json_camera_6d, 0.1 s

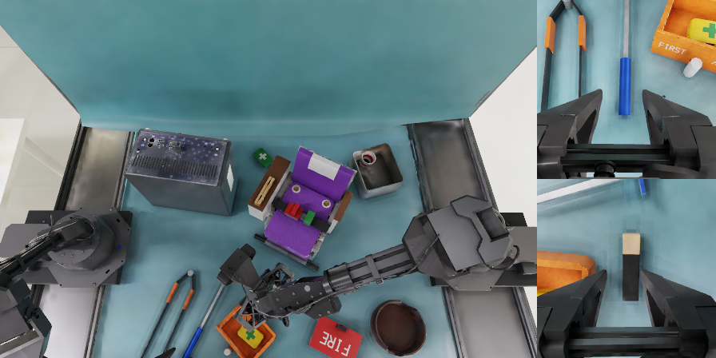R -25 275 783, -23 26 94, 64 -68 35, 32. L -192 388 708, 34 -40 85, 90 39 -18, 38. Camera 860, 0 -42 -91
{"right": {"position": [-0.025, 0.275, 0.783], "rotation": [-0.731, -0.683, 0.007, 0.642, -0.683, 0.348], "gripper": 0.032}, "left": {"position": [-0.192, 0.388, 0.708], "rotation": [0.262, -0.830, -0.492, 0.902, 0.392, -0.181], "gripper": 0.038}}

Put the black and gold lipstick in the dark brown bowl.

{"right": {"position": [-0.023, 0.277, 0.790], "rotation": [-0.735, -0.678, 0.013, 0.642, -0.688, 0.338], "gripper": 0.032}, "left": {"position": [-0.192, 0.388, 0.708], "rotation": [0.262, -0.830, -0.492, 0.902, 0.393, -0.181], "gripper": 0.040}}
